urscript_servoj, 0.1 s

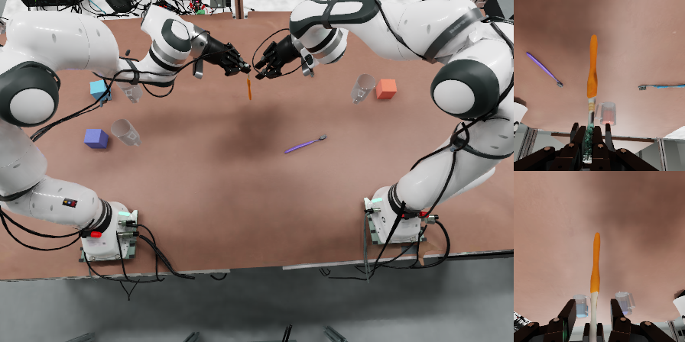R joints 20 12 18 -122 65 144 77, 465 -55 242, -3 70 -71, -100 0 4, 42. L joints -17 19 -27 -114 -66 147 -79, 467 -9 259, -3 -77 -63, 100 -1 -5, 11. Camera -206 -13 1103, 32 -1 -95, -6 -100 0
servoj([0.3478, 0.2046, 0.3061, -2.1234, 1.1326, 2.5120, 1.3389]) # right
rq_move(135) # right
servoj([-0.2911, 0.3264, -0.4768, -1.9890, -1.1526, 2.5585, -1.3726]) # left
rq_move(223) # left

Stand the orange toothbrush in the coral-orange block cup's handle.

servoj([0.3768, 0.2941, 0.3194, -2.0720, 1.1367, 2.5556, 1.3458]) # right
rq_move(255) # left
